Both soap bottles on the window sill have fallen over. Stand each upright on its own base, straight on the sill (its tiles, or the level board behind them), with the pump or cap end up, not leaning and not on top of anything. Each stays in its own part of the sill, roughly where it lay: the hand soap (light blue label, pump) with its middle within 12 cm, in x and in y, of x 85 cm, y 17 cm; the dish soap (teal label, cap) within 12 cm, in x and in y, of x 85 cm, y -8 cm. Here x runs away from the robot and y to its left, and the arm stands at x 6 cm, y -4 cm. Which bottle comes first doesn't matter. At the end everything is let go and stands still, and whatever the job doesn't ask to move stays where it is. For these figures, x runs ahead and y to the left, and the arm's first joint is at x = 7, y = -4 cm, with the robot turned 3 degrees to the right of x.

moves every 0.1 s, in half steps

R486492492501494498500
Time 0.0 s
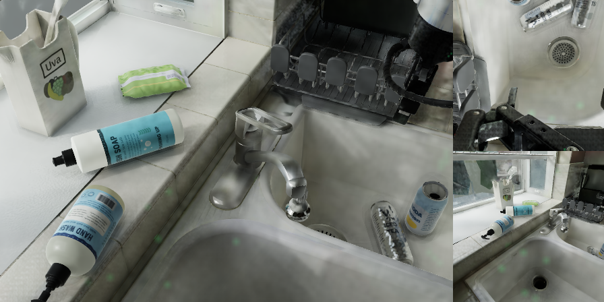C543 R570622407493598516457511410087e659539313

R471484486503488497500
R447472475506478493500
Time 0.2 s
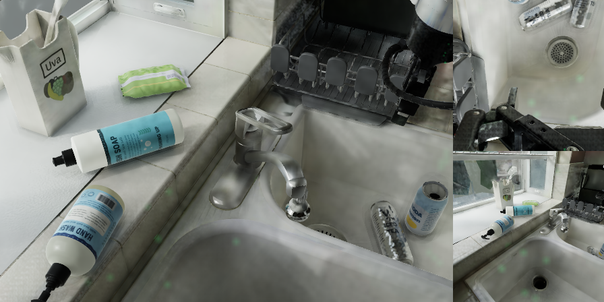C543 R568621405493598516460512409087e659539313

R430462469507472489500
R420454466507468488500
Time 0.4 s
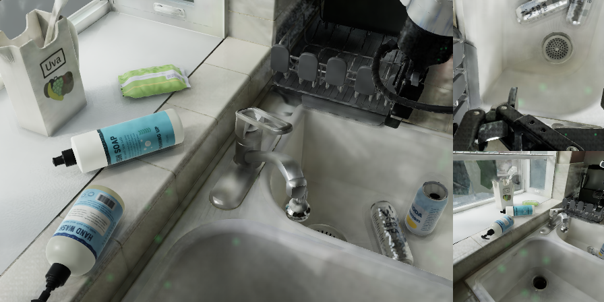C543 R565620403492598517465513407087e659539313

R417454469508468486500
R416456473510468486500
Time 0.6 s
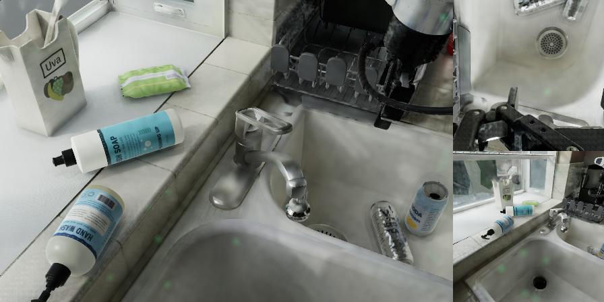C543 R557616398493598519475516405087e657539314

R417458476510468484500
R437468487508476486500
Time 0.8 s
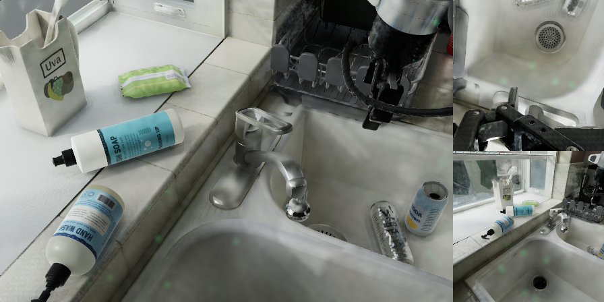C543 R551614395494598520483519403087e654538315

R436470485508476486500
R432468484508474486500
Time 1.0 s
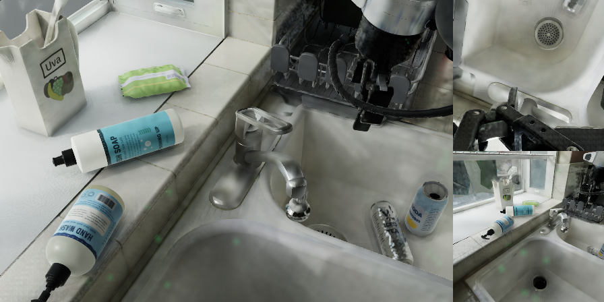C543 R546612393495598521489521403087e652538316

R421466477508470486500
R436470483507476488500
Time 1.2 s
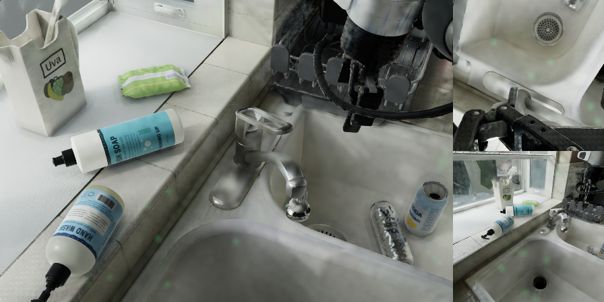C543 R541611391495597523496522403087e649538318

R432470482507476488500
R429472481507476488500
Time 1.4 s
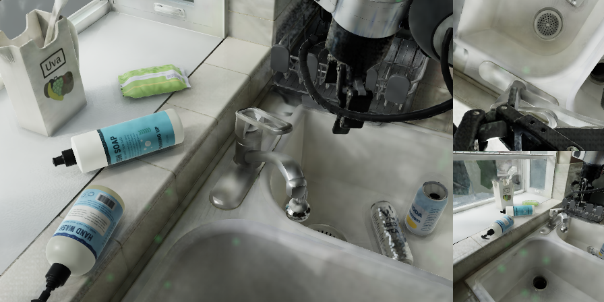C543 R537610389496597523501523403087e647538318

R419468476508472486500
R434474482507478488500
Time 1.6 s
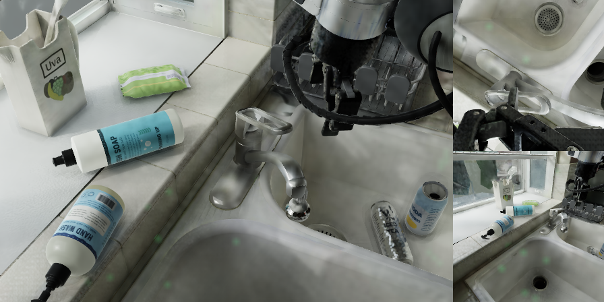C543 R531608386496597525509525404087e643538320

R429474481507478488500
R425476480509476488500
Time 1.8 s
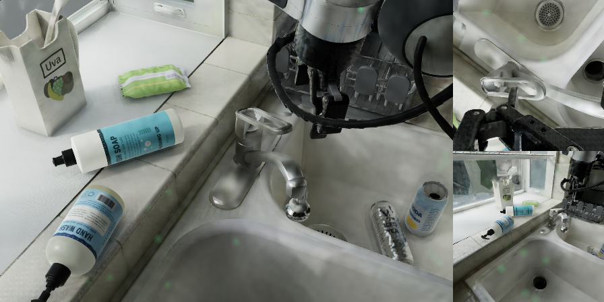C543 R526607384497597526515526405087e639538321

R416474475509472488500
R430478481509478490500
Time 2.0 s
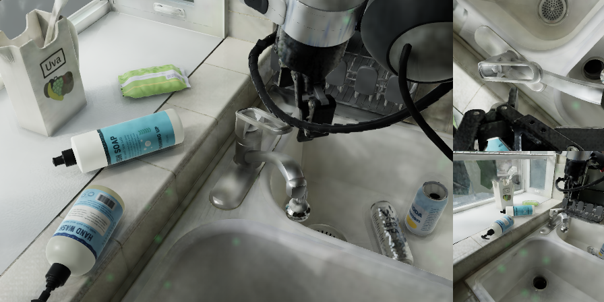C543 R520606381496596528522528406087e636538322

R429480481507476488500
R425480480509474488500
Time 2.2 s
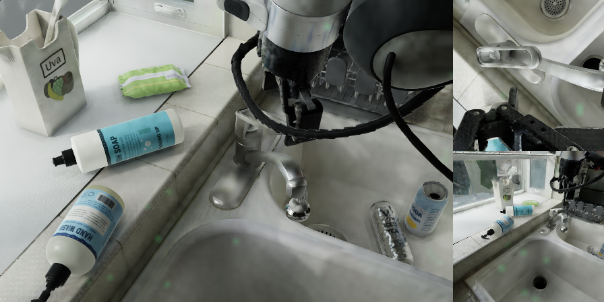C543 R516605379497596529528528408087e632539323

R414478475510470486500
R429480481509478490500
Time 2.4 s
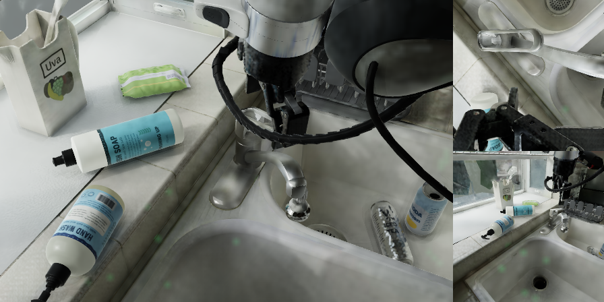C543 R512605377497595530534529411087e629539324

R425484478507478488500
R421486479509474488500
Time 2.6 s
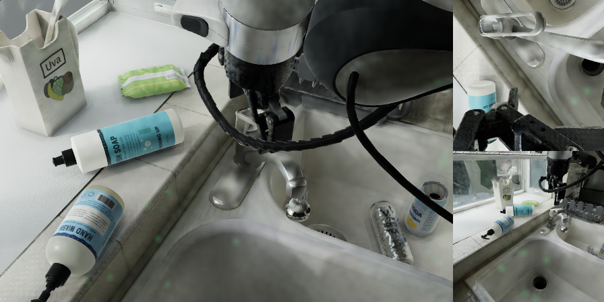C543 R505604374497595531541530414087e624541325

R412486474510470486500
R427488480509478490500
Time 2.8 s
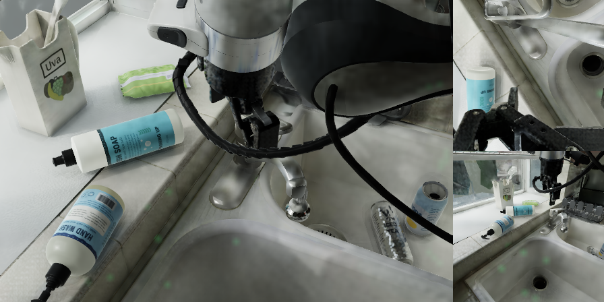C543 R500604371497594533548531418087e620542325

R423490477509476490500
R419492476509474488500
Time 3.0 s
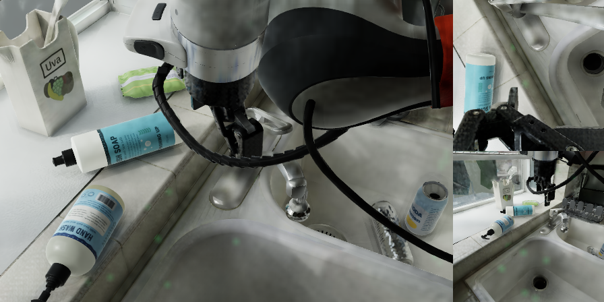C543 R495604369496594534553531421087e615544326

R412494472509470488500
R427492478507478489500
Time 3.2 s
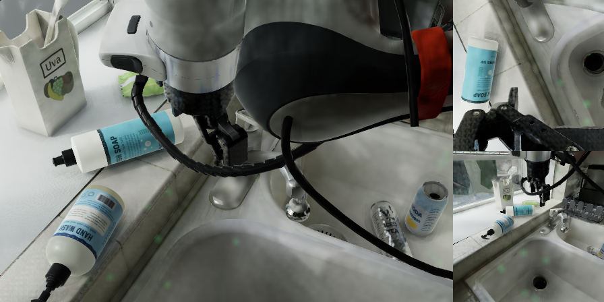C543 R489605366496593536560531426087e611546326

R423498477509476490500
R419502478509472488500
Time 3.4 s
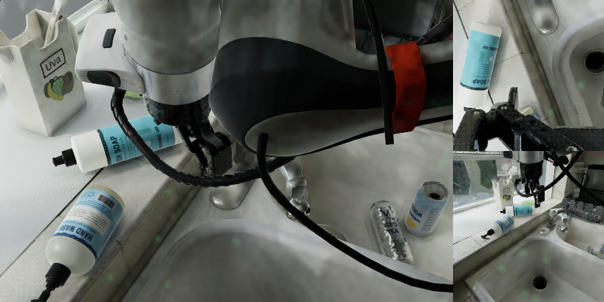C543 R484606364496593537565531430087e606548327

R412504472511468489500
R407510467512466487500
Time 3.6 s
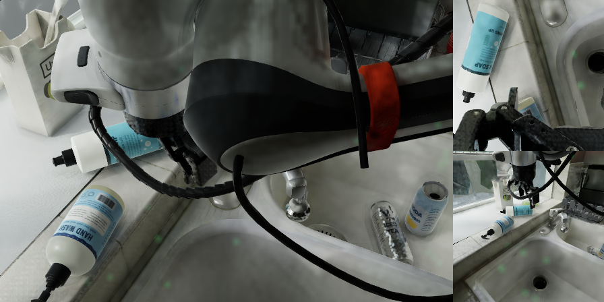C543 R480606362495592538570531435087e603550327

R404516466512466487500
R407518469509468488500
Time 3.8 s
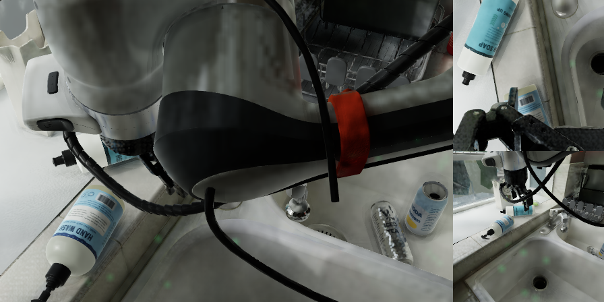C543 R474608358494591540576530443087e597554326

R412524472509468488500
R419524478509470488500
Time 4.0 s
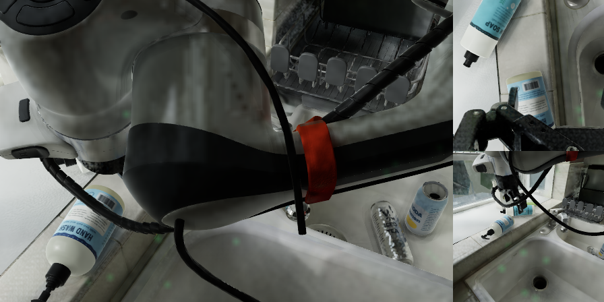C543 R466612355493591542583528452087e590559325

R430522481509472490500
R440516484508476492500
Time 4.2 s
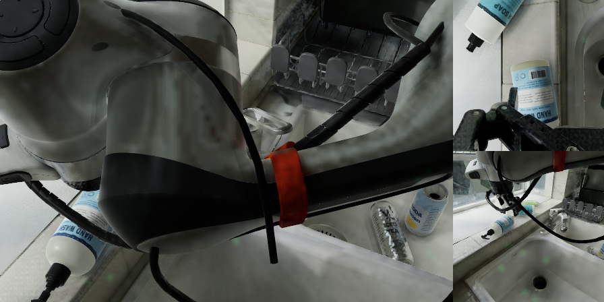C543 R462615353492590543587527459087e586563325

R461504492506486493500
R468502496505488495500
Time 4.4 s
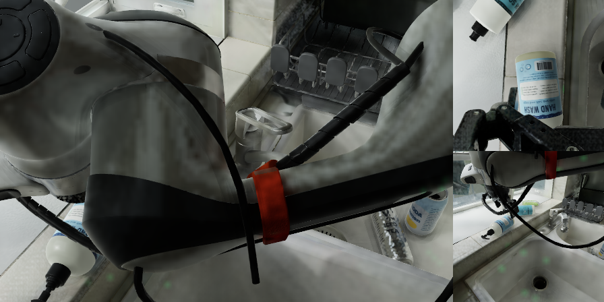C543 R459617352492590543589526462087e583566324

R474500497505488495500
R476500498505488495500
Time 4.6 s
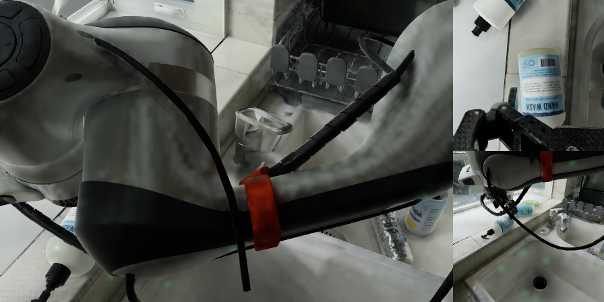C543 R457617351491590543590525465087e582568324

R478502496505490497500
R478502496505490497500
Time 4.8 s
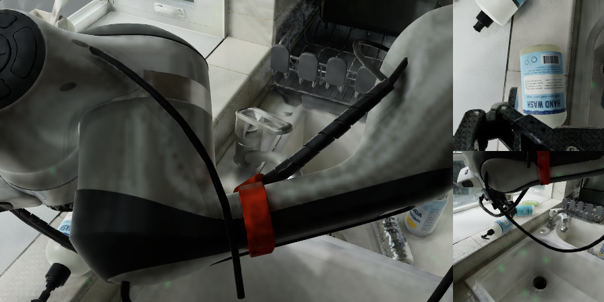C543 R456619351491590544591525467087e581569323

R478502496505492497500
R476500496505490497500
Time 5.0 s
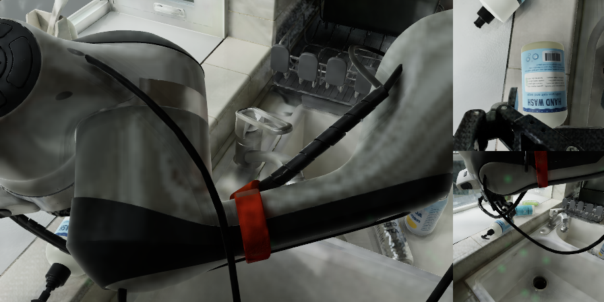C543 R456619350491589544592524469087e581569323

R476500498504492499500
R482496499504494499500
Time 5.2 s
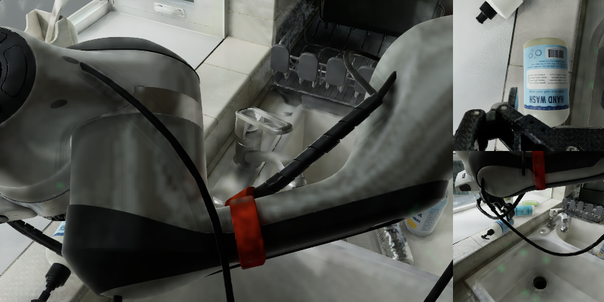C543 R454620350491589544593524471087e579571323

R485494502
R489490503
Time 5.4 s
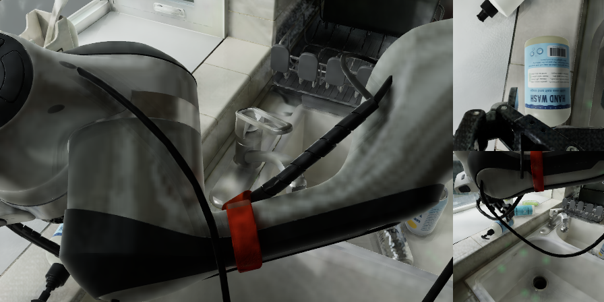C543 R454621350491589544593524472087e579571323

R491488504
R493488502
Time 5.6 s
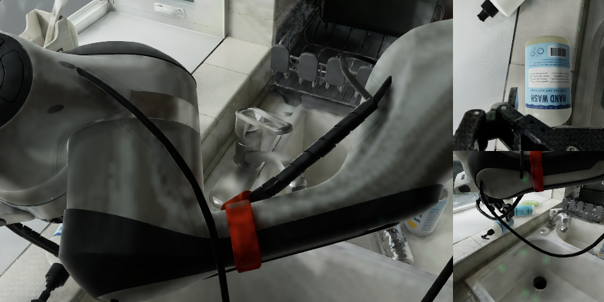C543 R454621350491589544593524472087e579571323

R493488502
R494490500
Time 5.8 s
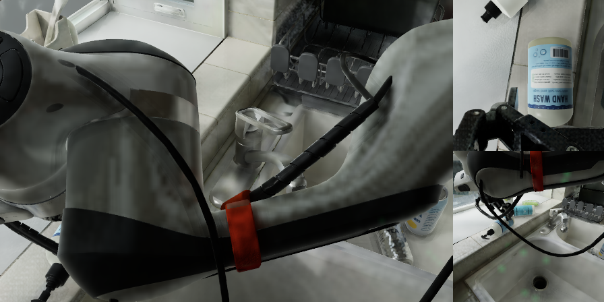C543 R453620350490589545593524473087e579572323

R496496501
hold
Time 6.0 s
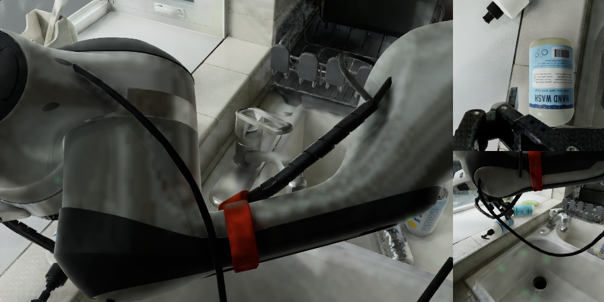C543 R453619350490589545593524473087e578573323

hold
hold
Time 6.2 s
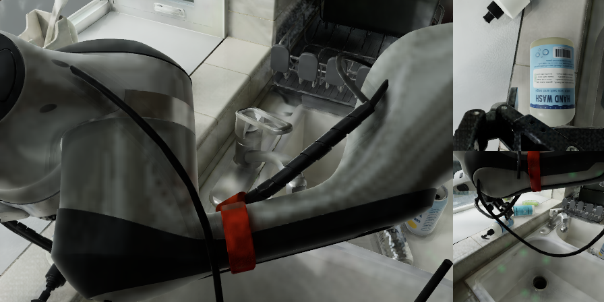C543 R452619350490589545593524473087e578573323

hold
R502498499
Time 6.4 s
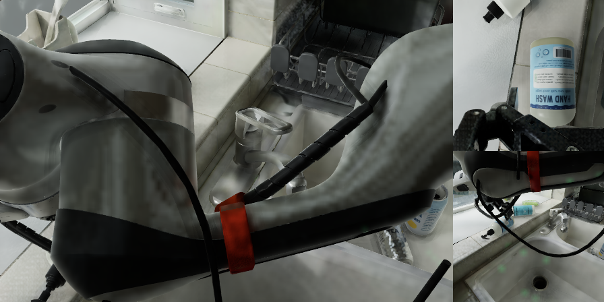C543 R452620350490589545593524473087e578573323

R502498499
R502498499
hold
R504498501
R504498501
R501510504
R500522508
R496550515
R493578525
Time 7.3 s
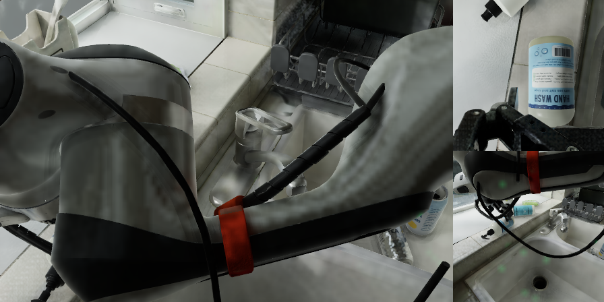C543 R452622350491589545593523473087e577574323

R491576527
R490578530
